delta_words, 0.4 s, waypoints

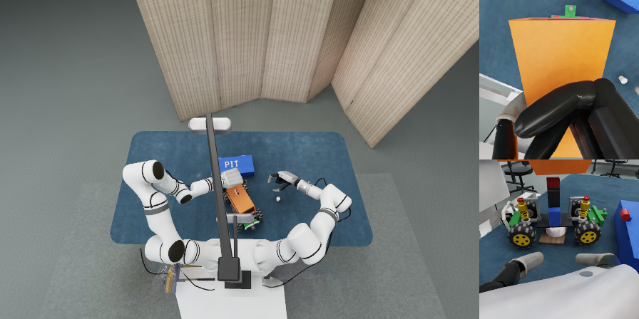R 165 1172 471, -83 43 -36, -40 0 92, 42, tips -2 89 131, -16 126 153, -14 79 81, -30 80 71, -46 83 61. L -42 1044 411, 8 98 -15, 87 0 49, 78, tips 4 74 140, 17 145 150, 18 80 81, 34 81 71, 54 79 71. Camera 1288, -1 88 48, 100 1 0

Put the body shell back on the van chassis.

R right 0 tipaway 0 open 6t500501499i500499500l500500500 L right 23 down 36 near 6 cw 1 close 46t500500500i500500500r500500500l500500500
